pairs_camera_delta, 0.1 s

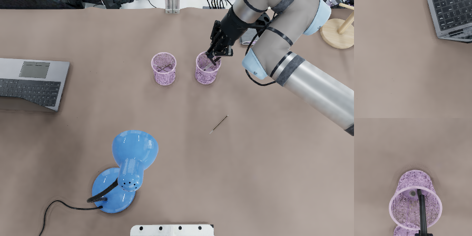R 113 -214 759, -38 38 84, 16 93 -34, 12. L -830 -10 605, -9 34 94, 94 33 -3, 87. Camera 796, 1 -34 -94

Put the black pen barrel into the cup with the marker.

R: position x=+1 y=+9 z=+20 rotation rx=-0.3 ry=+0.3 rz=+0.0 grip=-12 | L: grip=+1
